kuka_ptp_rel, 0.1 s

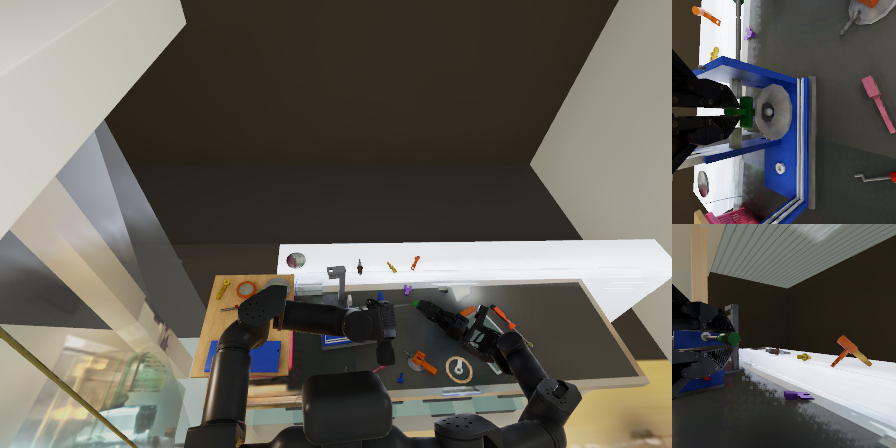R joints -37 -65 55 -61 -131 49 48, 508 -322 112, 62 78 0, 0 0 -100, 16. L joints -93 3 -101 -96 -36 14 -87, 470 -123 145, 56 7 -83, -11 99 0, 8. Camera -85 24 1179, 68 -4 -73, -3 -100 2

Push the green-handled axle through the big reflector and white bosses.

R: GRIP(0.0)
L: PTP_REL {A1 -0.07, A2 0.23, A3 0.03, A4 -0.30, A5 0.05, A6 0.02, A7 -0.05}
L: GRIP(0.0)
